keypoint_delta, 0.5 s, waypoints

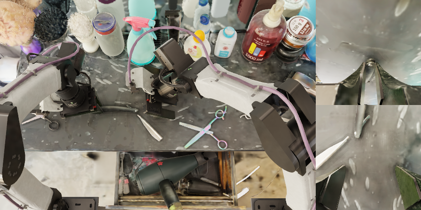R -45 829 303, -66 75 -4, -4 2 100, 86. L -216 831 284, 5 100 -7, -18 8 98, 16. Camera 848, -4 94 33, 100 4 0

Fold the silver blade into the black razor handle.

R500497506489494502489487511 L501489505506497496500502527
